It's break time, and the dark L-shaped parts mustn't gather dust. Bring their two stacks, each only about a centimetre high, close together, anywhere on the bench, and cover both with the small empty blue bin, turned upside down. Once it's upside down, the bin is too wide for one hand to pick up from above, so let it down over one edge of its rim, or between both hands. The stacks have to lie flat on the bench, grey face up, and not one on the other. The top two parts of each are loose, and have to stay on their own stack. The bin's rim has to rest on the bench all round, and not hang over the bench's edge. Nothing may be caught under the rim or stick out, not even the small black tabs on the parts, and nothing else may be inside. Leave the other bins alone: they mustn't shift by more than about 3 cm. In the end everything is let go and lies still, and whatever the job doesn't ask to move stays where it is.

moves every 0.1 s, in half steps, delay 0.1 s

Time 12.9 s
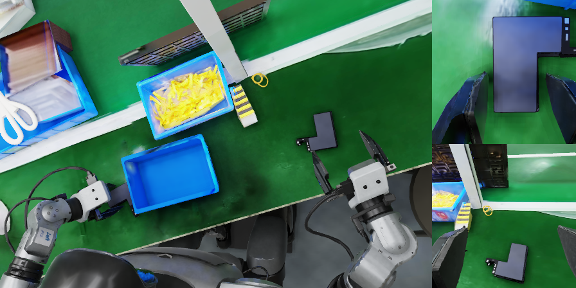C576 R513671268462528588592507537080e509674192 L390713243543588521544499410049e368653191

L491500503
L491500503
L491498503
L491496503
L492472505
L493450507502498501500
L506432520510500485506
L516428534517502470506
L523434541522504459510
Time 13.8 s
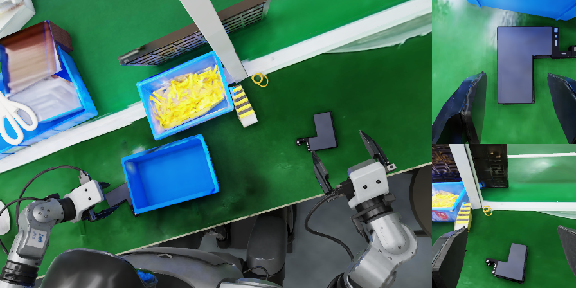C576 R513671268462528588593507537080e509674192 L391706244546586522544499410053e368652191

L523442541523504457507e508534503
L533448541520508458509e505538515
L543452540518512461506
L558462535511522472506
L568472532506526480500
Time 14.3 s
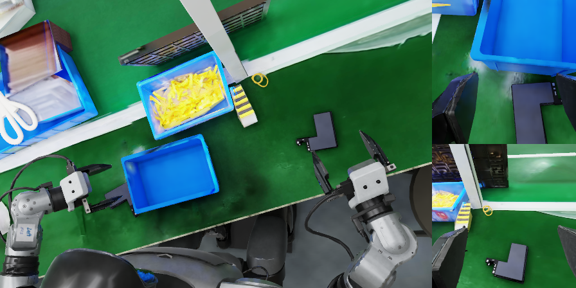C576 R513671268462528588593507537080e509674192 L399695253571564528537500407067e368658194

L563480524503526488500
L565488521500526493500
L571492519498528499500
L569496518497528501500
L568500516495528504500
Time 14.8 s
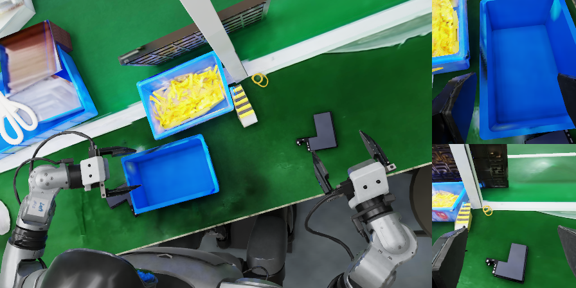C576 R513671268462528588593507537080e509674192 L415690259580558513514502401069e367661208

L568502516495528504500
L561504516494526506500
L538508508493516503500
L528506508495512504500
L526500512500512504500
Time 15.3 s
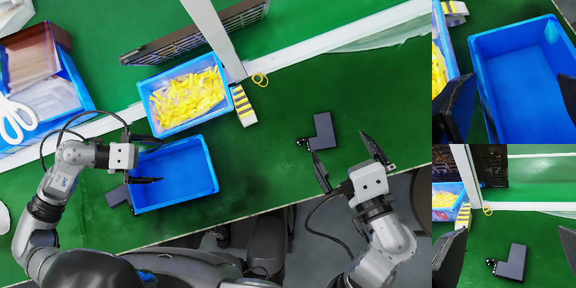C576 R513671268462528588593507537080e509674192 L429690262580560495495500400069e371664223

L530494517501512503500
L525496513501510503500
L520496513502508501500
L516494513502506501500
L515494514503504499500
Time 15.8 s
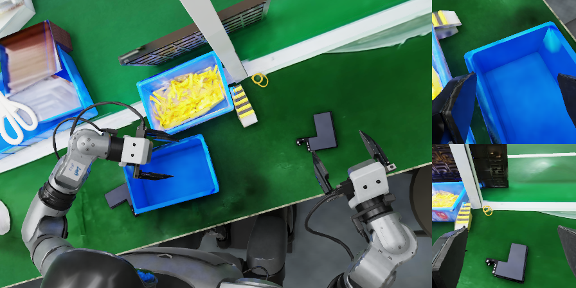C576 R513671268462528588593507537080e509674192 L435691263578561487485498401069e374665230

L515492514503504499500
L515492514504506500500
L512490515
L506492513
L502492511
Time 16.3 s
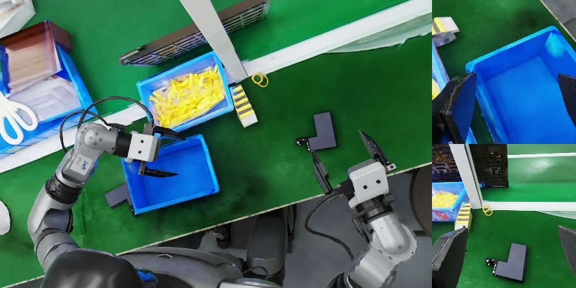C576 R513671268462528588593507537080e509674192 L438691264577561483480498402069e376666233

L501490510
L502488511
L502488511
L502488511
L502488511
L502488511
L501490510
L499490509
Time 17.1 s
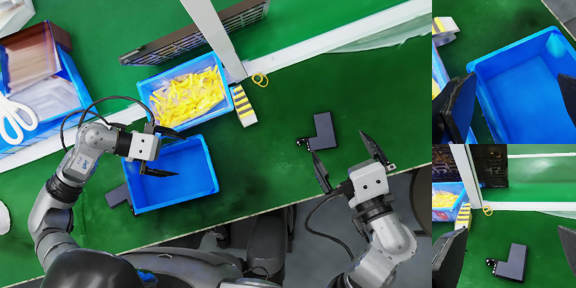C576 R513671268462528588593507537080e509674192 L438691265577561483480498402069e377666234

L499490509
L501490510
L501492510
L499492509
L500492507
L500492507
L500492507
L500492507
L500492507
R499524509491504496500 L506494506512510508500
R496548517482508491500 L511498502518522516500
R495568523476510489500 L514504497521530526495
R494570525474510488500 L514510493520532527495
R494570525474510488494 L513510491520532527494
R494572525473510487494 L512512493520532527500e518468538
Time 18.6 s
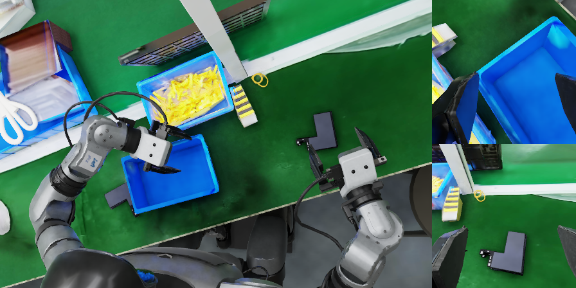C576 R512681271469542585595506531079e509675194 L441690265565574480463508408064e380663240

R495572523473510487495 L512512493522532529495e518464538
R496572524473510487500 L512512493521532530500
R498574522473510487500 L513514491519532529495
R496574524473510487500 L510512495520532527500
R499550513482508491500 L509510497522530529495
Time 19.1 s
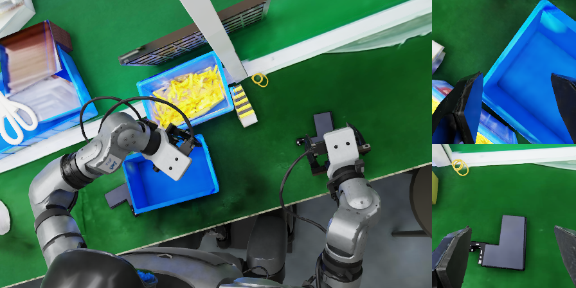C576 R511696277479560577597503523073e509676200 L444691263543588479438512422057e385657248

R500526504489504495500 L511508498522532529500e533460533
R500506500 L513508499522530529495e538454534
L509512497520530527500
R501498503 L512514493519530526495
R500496504 L510508499523530527500
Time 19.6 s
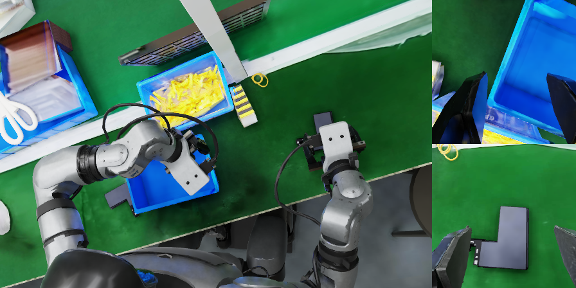C576 R511702277483566573598503521073e509677202 L447692262520597487419509442050e394649255

R500496504 L512506503525530528495e552456522
R500496504 L511506505525530528500e555450519
R501496503 L508508503522530529495
R501496503 L507512500520528527500
R501496503 L505530503511522519500
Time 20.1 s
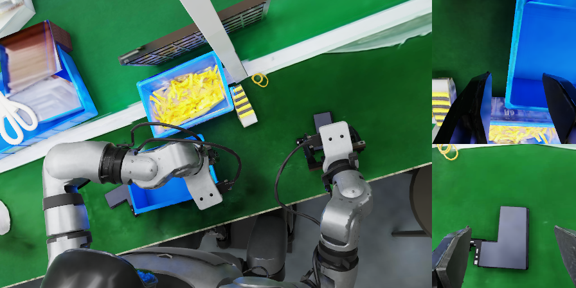C576 R511702277483566573598503521073e509677202 L451694260499600502406500466042e405642259

R500496504 L503548507504514512500e529500502
R501496503 L499538509500506504500e518494502
R501496503 L497538505494502501500
R500496504 L498538503491498499500
R501496503 L500540504491496499500
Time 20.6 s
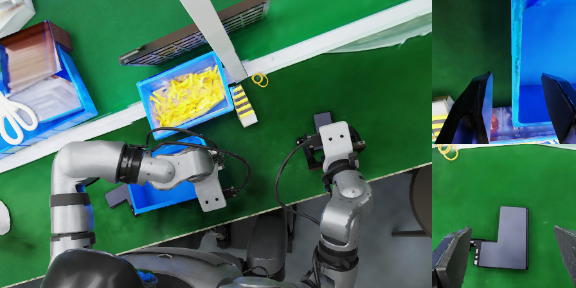C576 R511702277483566573598503521073e509677202 L451702260492600504403494476041e410642260

R501496503 L501524506
R501498503 L501520506497498498500
R501498503 L501518506
R501498503 L500520504497500498500
L500516507
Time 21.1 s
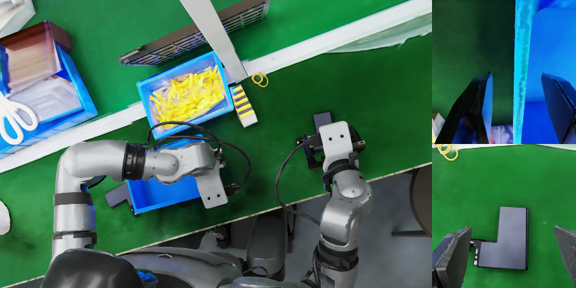C576 R511701277483566573598502521073e509677202 L450708260493600498404493474041e409646259

R501498503 L501512506
L501512506
L501514506
L501514506
L502508508503498499471
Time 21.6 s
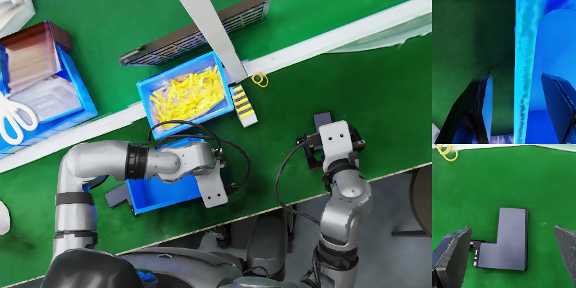C576 R511701278483566574598502521073e509677203 L450711260493600497404493475041e409647259

L503502507503498499471
L503500507502498501484
L501500506
L501500506
L501500506
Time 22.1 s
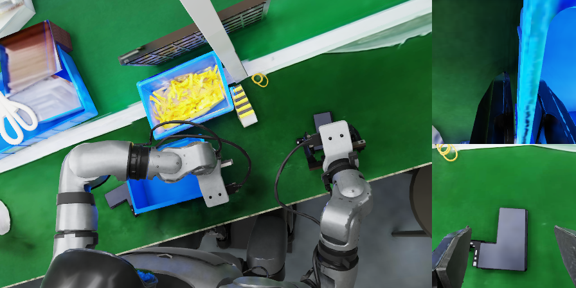C576 R511701278483565574598502521073e509677203 L450712260494600497404493474013e410648259

L501500506
L501500506501500498487
L501500506501500498487
L504500505
L506500506
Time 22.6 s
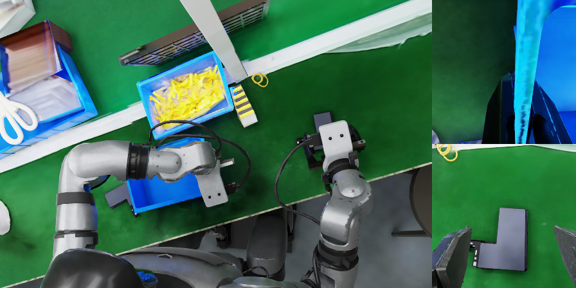C576 R511701278483565574598502521073e509677203 L450712260492600497404492474003e410648259

L506500506
L506500506
L506500506
L506500506
L506500506
L504500505
L505500503
L505500503
L505500503
L505500503
L505500503
L505500503
L505500503
L505500503
L505500503
L505500503
L505500503
R498510506496502500493 L508470498503500492497
R500522512492504497493 L512440493505502489497
R500532514488508497500 L515416488504502486498
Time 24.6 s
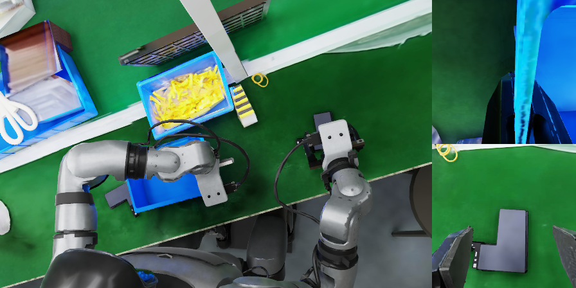C576 R511702279484566573598501521069e509677204 L450710260496600498403495474003e409647259

R500526507491506499500 L505438484
R498534511487508499495 L507440490503500485498
R497542515484508499495 L514430497506498473498
R497534512486508500500 L512442500505498477498
R500534504488506500500 L517442496506500473498
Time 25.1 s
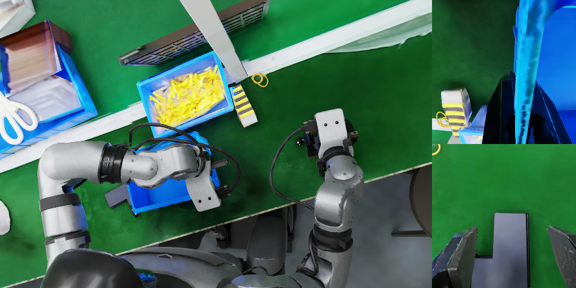C576 R511708282489572569599501516063e508678209 L453695260512599502404512475003e402640259

R498534503491504499500 L520438499506500468498
R497534505 L521424504509500460498
R495532504 L526424500508500458498
R496518502 L523428501509500456498
R497510501 L522432500509500456498
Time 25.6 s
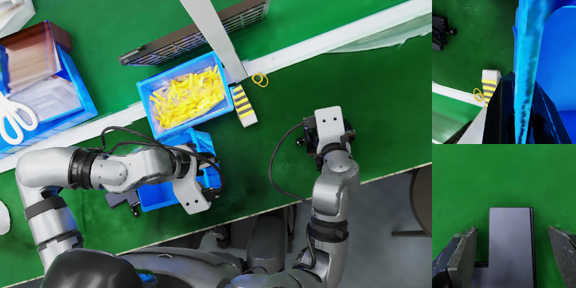C576 R511714283491575565599501513062e506678211 L458682261539592508411539475003e393638256

R498504499 L521436501509500456498
R497502498 L522438502508500458498
R497504498 L521442504508500458498
R497502498 L518446505509498456498e470526480
R497504498 L516452505509498456498e471532479
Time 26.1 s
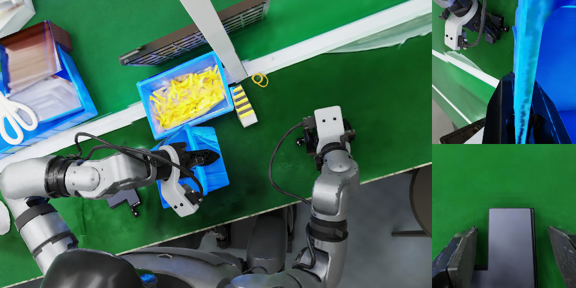C576 R511715283491575565599501513062e506679211 L462670262567573514430568478003e385639252

R497504498 L517452506512498455498
R497504498 L511462509511498472498
R497504498 L509470508510498470498
R497502498 L509474508508498469498
R497502498 L507480507507498474498
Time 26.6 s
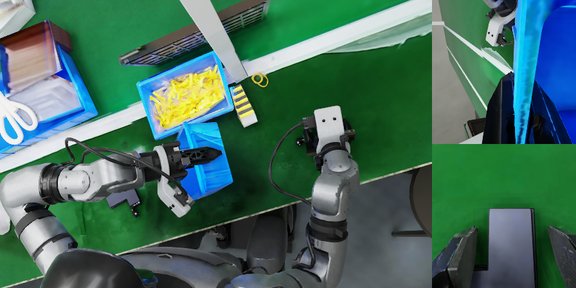C576 R511715283491575565599501513062e506679211 L464663263584551519452586481003e380645248

R497502498 L508480505508500472498
R497502498 L507480507509498468498
R497502498 L505486508507498474498
R497502498 L503482509509496475498
R498502499 L503480509507498474498
